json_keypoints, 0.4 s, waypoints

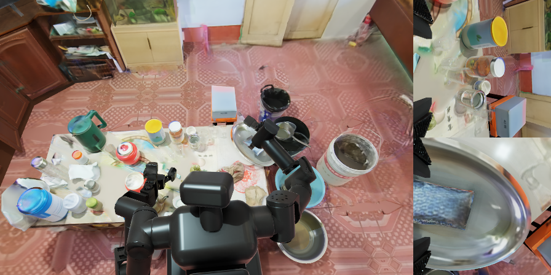R 543 -325 74, 27 7 -96, 70 -70 15, 82. L 368 211 223, 80 -16 -58, -19 -98 1, 82. Camera -123 16 1335, 50 -3 -87, -10 -100 -2
{"right": {"points": [511.0, -333.1, 189.8, 507.5, -289.0, 67.0, 579.1, -360.7, 81.9]}, "left": {"points": [271.9, 230.1, 292.1, 358.1, 160.7, 223.0, 377.4, 261.2, 222.0]}}

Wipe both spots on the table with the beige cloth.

{"right": {"points": [487.7, -329.1, 203.6, 473.5, -298.7, 77.5, 563.2, -343.5, 98.2]}}
